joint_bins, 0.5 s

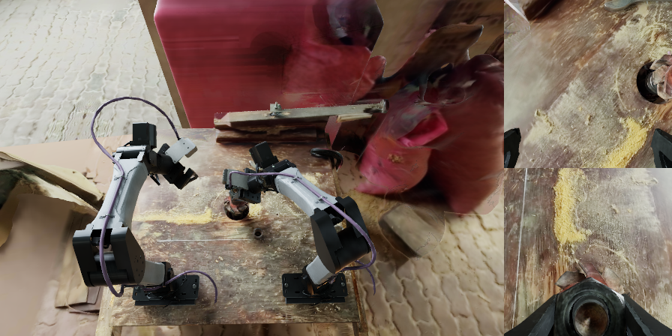R joints 27 92 60 -34 -34 -53, 274 15 141, 4 65 -76, 100 -5 2, 38. L joints 3 85 70 -53 26 45, 337 174 203, 36 -42 -83, -74 -67 2, 90. Camera -101 -26 977, 49 -1 -87, -2 -100 1

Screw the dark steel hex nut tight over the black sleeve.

151 103 97 167 181 218 0 128 128 128 128 128 128 255
